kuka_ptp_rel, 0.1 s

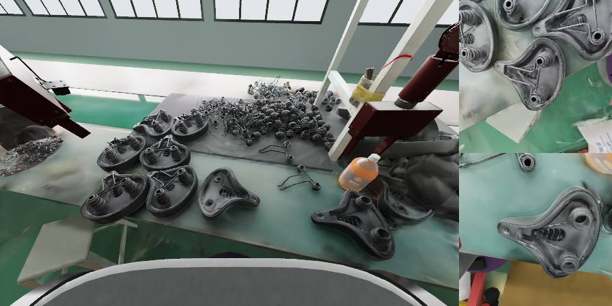R joints 34 35 -15 -96 110 100 41, 411 -434 293, 0 0 -100, 0 -100 0, 92. L joints -17 51 -41 -110 -104 128 -32, 381 382 429, 32 1 -95, -65 -73 -23, 92. Base. Camera 60 -1 648, 69 0 -72, 0 -100 0

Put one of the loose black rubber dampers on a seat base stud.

SET_base({forward 0.8, left 4.7, turn_left 0.56})
